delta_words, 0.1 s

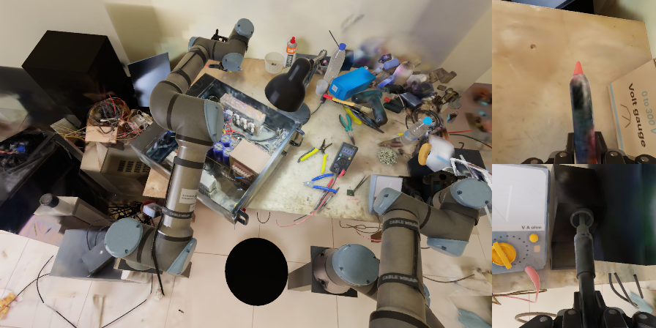R 656 863 275, 30 94 14, 95 -29 -11, 15. L -100 914 1031, -36 88 31, 14 -28 95, 22. Camera 1011, 2 88 47, 100 -2 0

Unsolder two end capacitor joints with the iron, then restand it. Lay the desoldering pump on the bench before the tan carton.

R right 6 down 14 away 17 tipaway 0 close 15 L left 20 down 50 away 16 tipaway 0 close 22
